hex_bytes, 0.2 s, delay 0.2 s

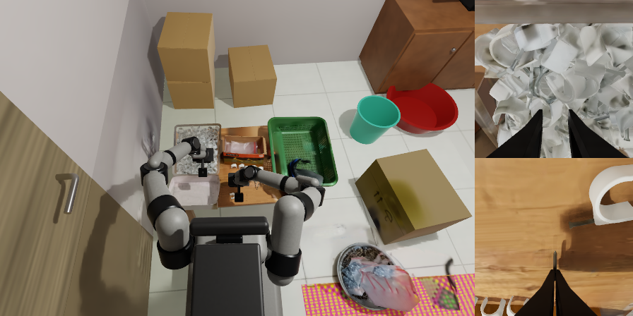R 11 1269 596, -1 96 28, -100 0 -2, 1. L -161 1206 695, 0 97 26, -100 1 -2, 23. Camera 1292, 0 86 50, 100 0 0

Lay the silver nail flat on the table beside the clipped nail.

7FC7FE7FF800800800FFF8068008067FF7FB7EBC12
